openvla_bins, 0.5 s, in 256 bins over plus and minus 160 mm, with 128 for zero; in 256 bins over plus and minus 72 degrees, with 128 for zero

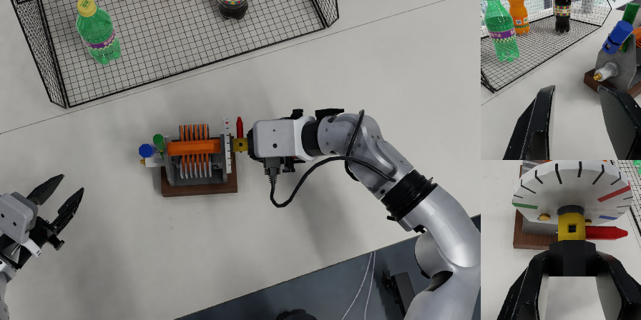R 23 -24 857, -73 5 68, -6 -100 1, 32. L -250 40 821, 53 -72 45, 84 51 -17, 33. Camera 917, 0 -31 -95

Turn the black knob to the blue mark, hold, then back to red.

128 129 128 172 125 129 0 128 128 128 128 128 128 102
